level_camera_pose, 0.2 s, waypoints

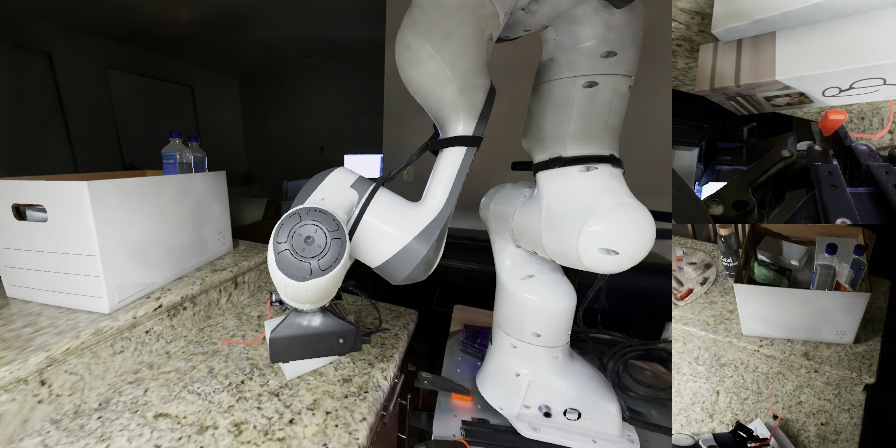R -65 287 505, -10 62 78, -99 0 -13, 12. Camera 407, 0 24 97, 100 2 0
R484572376490562578401500487012

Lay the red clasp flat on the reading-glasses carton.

R484575377489562578401500486000
